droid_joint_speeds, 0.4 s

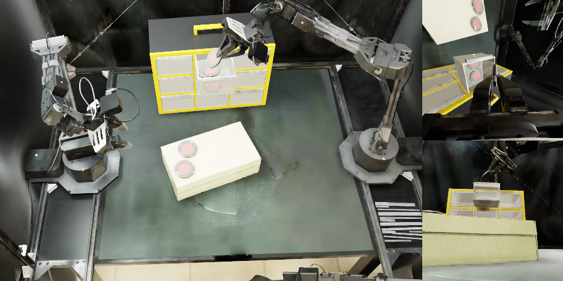R joints -25 9 -24 24 69 -126, 157 34 355, -10 68 -73, -11 72 68, 11. L joints -77 -51 42 47 97 -83, -58 303 268, 15 -69 -71, 97 23 -1, 61. Camera -747 101 1264, 56 -3 -83, -4 -100 0

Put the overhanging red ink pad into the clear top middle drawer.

[-0.05, 0.10, -0.15, 0.03, 0.14, -0.04, 1.00, 0.00, 0.00, 0.00, 0.00, 0.00, 0.00, 0.00]
